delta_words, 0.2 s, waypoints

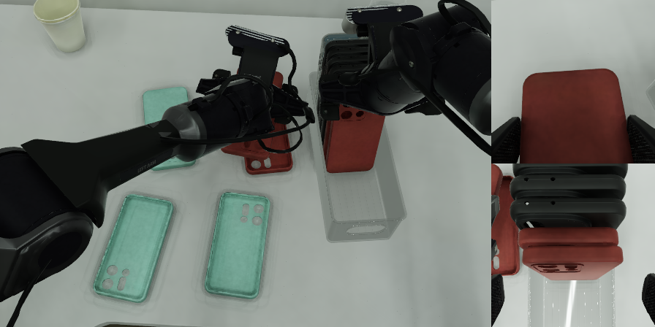R 157 532 397, -3 92 39, 100 1 6, 99. L 16 618 485, 10 73 68, 97 8 -22, 73. Camera 691, 0 86 50, 100 0 0

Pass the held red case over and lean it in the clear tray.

R left 3 up 42 near 10 tipaway 1 ccw 1 open 1 L left 17 up 17 near 18 tipaway 1 cw 11 tipleft 14 close 10
